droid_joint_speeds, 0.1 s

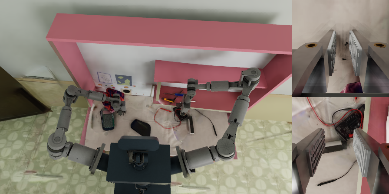R joints -1 49 2 -111 85 73 2, 367 -277 239, 12 -2 -99, 99 -11 12, 34. L joints 11 74 11 -87 -80 57 90, 419 189 16, 1 0 -100, -6 100 0, 15. Camera -163 -26 1438, 47 1 -89, 3 -100 0

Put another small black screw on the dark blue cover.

[0.00, 0.00, 0.00, 0.00, 0.00, 0.00, 0.00, 0.55, 0.00, 0.00, 0.00, -0.04, 0.03, 0.00, -0.04, 1.00]
